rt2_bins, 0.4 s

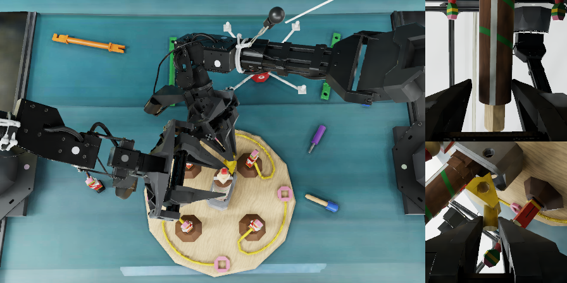R 18 -25 89, -73 -35 -59, 68 -36 -64, 13. L -53 -1 182, -12 -90 -41, 99 -12 -3, 36. Camera -160 12 775, 28 -1 -96, 0 -100 1

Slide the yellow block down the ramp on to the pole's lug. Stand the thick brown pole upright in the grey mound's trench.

0 124 130 122 128 128 128 255 128 128 128 128 128 128 122
